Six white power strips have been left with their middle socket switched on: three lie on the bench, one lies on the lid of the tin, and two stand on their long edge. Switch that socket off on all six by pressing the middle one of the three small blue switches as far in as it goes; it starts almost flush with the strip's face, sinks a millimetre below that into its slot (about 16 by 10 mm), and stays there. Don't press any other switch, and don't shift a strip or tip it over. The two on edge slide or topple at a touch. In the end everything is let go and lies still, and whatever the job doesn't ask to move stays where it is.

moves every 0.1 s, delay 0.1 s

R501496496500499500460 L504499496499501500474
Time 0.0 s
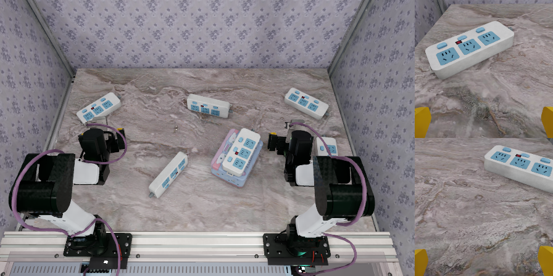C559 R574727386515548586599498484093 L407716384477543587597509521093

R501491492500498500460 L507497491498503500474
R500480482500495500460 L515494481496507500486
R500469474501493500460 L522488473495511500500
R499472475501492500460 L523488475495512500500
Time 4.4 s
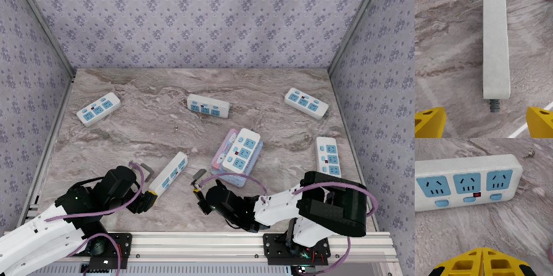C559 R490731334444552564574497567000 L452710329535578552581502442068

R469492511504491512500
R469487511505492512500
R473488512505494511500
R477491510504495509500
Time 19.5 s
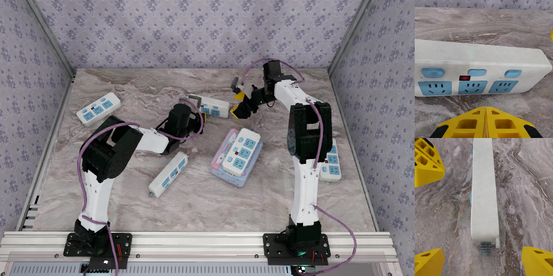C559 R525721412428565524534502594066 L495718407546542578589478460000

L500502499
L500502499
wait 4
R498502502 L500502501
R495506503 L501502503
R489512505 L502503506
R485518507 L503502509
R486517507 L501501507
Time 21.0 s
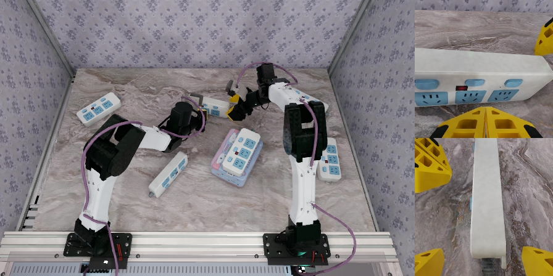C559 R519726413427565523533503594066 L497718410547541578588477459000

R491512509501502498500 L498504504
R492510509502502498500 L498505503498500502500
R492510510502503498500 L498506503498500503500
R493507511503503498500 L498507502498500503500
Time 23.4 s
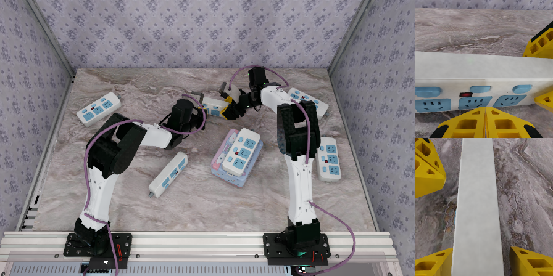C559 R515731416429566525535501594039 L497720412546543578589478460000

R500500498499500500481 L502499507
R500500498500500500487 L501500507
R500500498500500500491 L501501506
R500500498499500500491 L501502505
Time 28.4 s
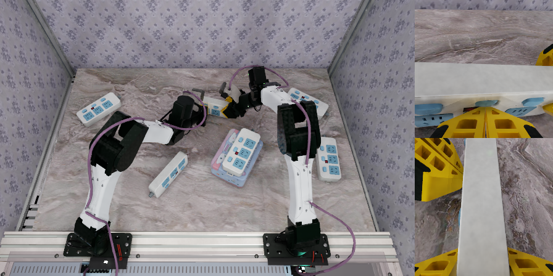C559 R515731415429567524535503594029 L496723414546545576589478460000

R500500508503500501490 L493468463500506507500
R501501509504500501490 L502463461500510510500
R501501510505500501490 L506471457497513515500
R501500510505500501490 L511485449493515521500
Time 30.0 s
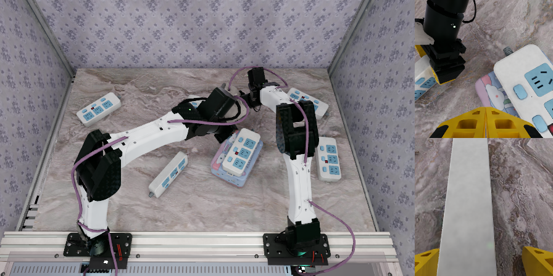C559 R515732417429566524534503594066 L523691373544578544551519416000

R502433498501502498500 L491525462492509525500
R504430495500503497500 L487521469493506522500
R519437495500505495500 L487516475495504518500
R533449495500508493500 L489512478496503515500
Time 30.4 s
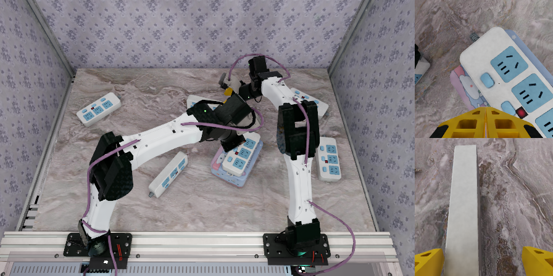C559 R515719420431567527536500593066 L526694366535586537540522411000

R542461494498509491500 L489512479496503513500
R550472497498511490500 L488512483496502511500
R552478499499510490500 L488512486497501510500
R550480498500510490500 L488511488497500509500
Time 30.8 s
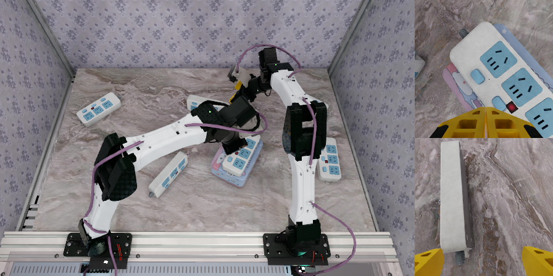C559 R527716421439573531544499590066 L526695364533587536538522410000

R535478496502506492500 L489510489497500508500
R534476497503506492500 L489510489497500508500
R537475497503506491500 L489509489497500507500
R544476498502508490500 L491509490498500507500
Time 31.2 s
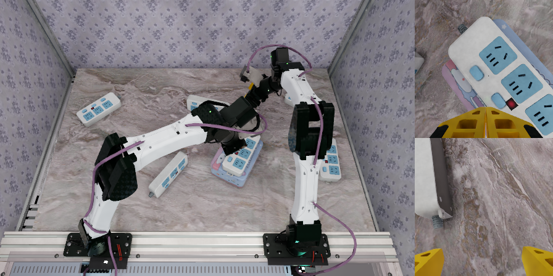C559 R539718422448578534551496586066 L525696363531589535537523410000

R537475497502507493500 L493507492498500505500
R538475498503507492460 L495505495499500503500
R539476499503507492460 L496504498
R543477500503507490460 L497503500
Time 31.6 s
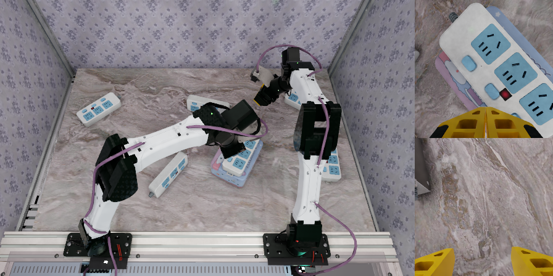C559 R553720424458583538557492582027 L524697361527590534535523409000

R535475499502506492472 L498503500
R537478499502507492483 L498503500
R538483498501507491500 L498502500
R544489498500508490500
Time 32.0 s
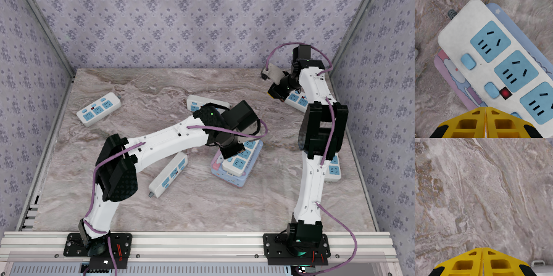C559 R564718426467585542562486577000 L523698361526591533535523409000

R536488498500506492500 L500498501
R537492499500507492500 L501496501
R538499499498507491500 L502496501
R543504499498508490500 L502496501
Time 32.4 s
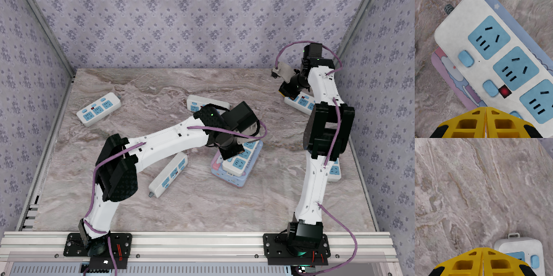C559 R576717427477586546566479572000 L523699360525591533535523409000

R535504499497507492500 L502496501
R537509498497508492500 L502496501
R537511499497508492500 L502496501
R538512500497508492500 L502496501
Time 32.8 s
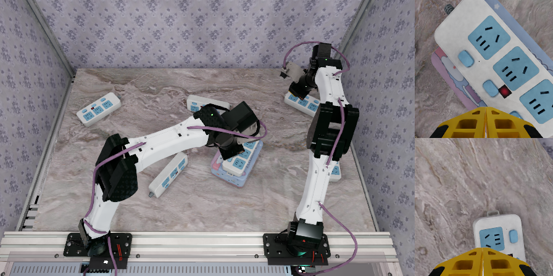C559 R587719428487588547569474568000 L523699360525591533535523409000

R534509501498507493500 L502496501
R530506502499506493500 L502496501
R525504501500504494500 L502496501
R521502503500504494500 L502496501
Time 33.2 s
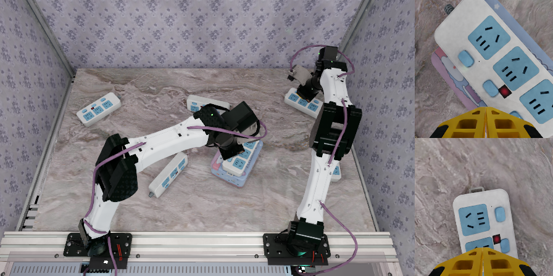C559 R596722428495589545571472564000 L523699360525591533535523409000

R520501503500504495500 L502496501
R519501504501503495500 L501496501
R517501502500503496500 L501497501
R516501502501503497500 L501497500
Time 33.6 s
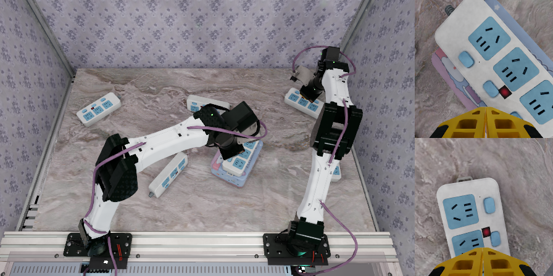C559 R600724429499589545572469563000 L523698361526591533535523409000

R516501502501503497500 L501497500
R515501502501503497500 L500497500
R513501502500502497500 L500497500
R510501501 L500497500
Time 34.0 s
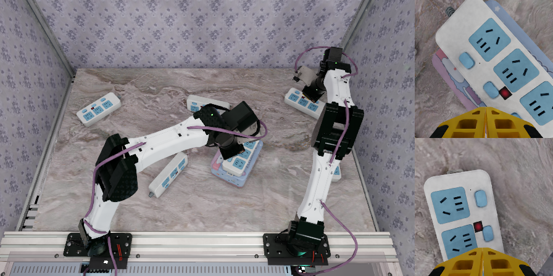C559 R603724429501589545572468561000 L523698361526591533535523409000

R508499501 L500497500
R506498499 L500497500
R506497500 L500498500
R506497499 L500498500
R505497499 L500498500
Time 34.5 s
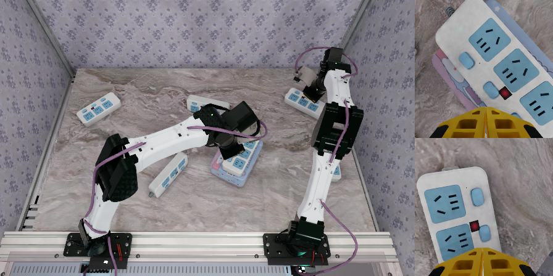C559 R604724430502589546572467561000 L523698361526591533535523409000

R503500498 L500498499
R502500498 L501498499
hold
hold
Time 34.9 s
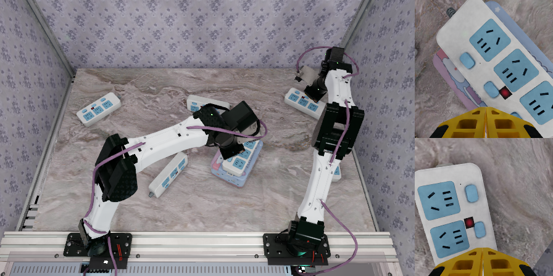C559 R605724430503589546572466560000 L523698361526591533535523409000

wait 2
R499502502 L502502501
R499504504 L504504503
R499508507 L507506504
R497513507 L509509505
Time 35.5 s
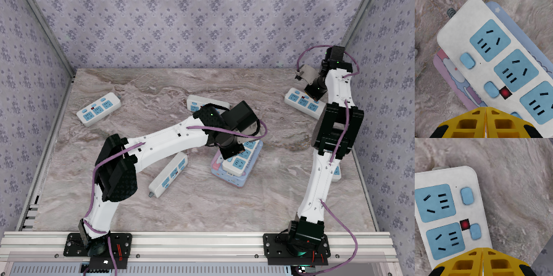C559 R606723431504588547572465560000 L523697361527590533535523409000

R497513503 L508512504
R496512502 L507518504
R495510502 L507523504498500503500
R495509504 L508525505498500503500
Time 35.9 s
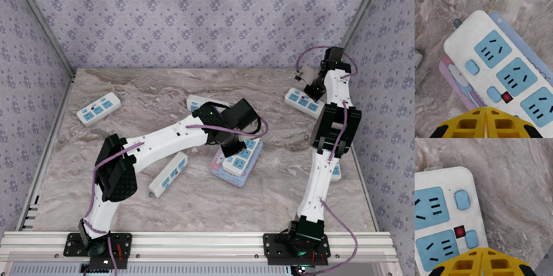C559 R606726433504588547572465560000 L525695362529589535536524410000

R495511503 L508528505498500504500
R495513501 L507532503497500504500
R495512500 L505531502497500504500
R495510500 L504530502497500504500
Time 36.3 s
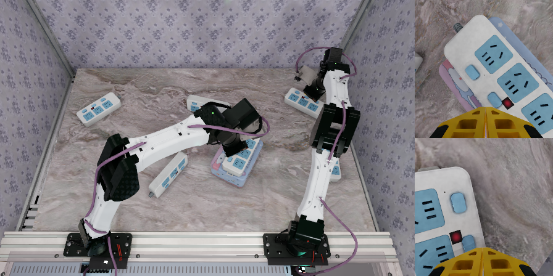C559 R607728434504589546572466560000 L526696362530589535536524410000

R496508500 L503529501497500504500
R496508500 L502530501497500505500
R496508500 L502530500497500505500
R495508500 L501530500497500505500
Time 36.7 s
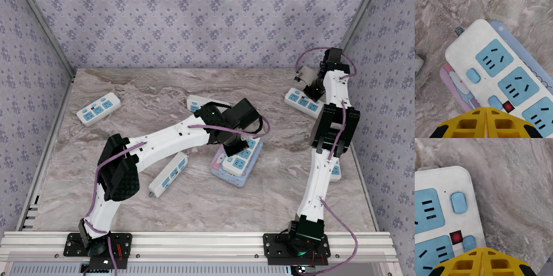C559 R607728434504589546572466560000 L527696363531588536536524410000

R495508500 L501530500496500505500
R496508500 L500531500496500506500
R497506501 L500528499496500506500
R497504502 L499519498498500504500
